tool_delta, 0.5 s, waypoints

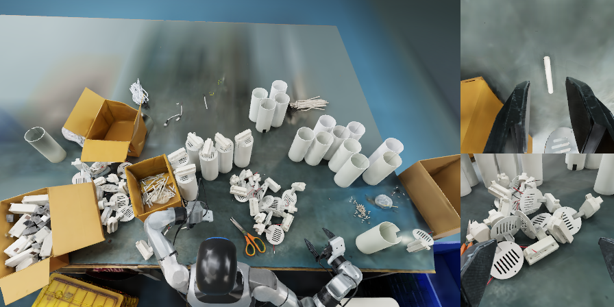R 350 942 242, -44 29 85, 89 6 44, 82. L -152 1088 325, -20 98 -5, 14 -2 -99, 26. Camera 1123, 2 84 54, 100 -3 0

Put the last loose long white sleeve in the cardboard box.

R500500500 L502501521501499500501
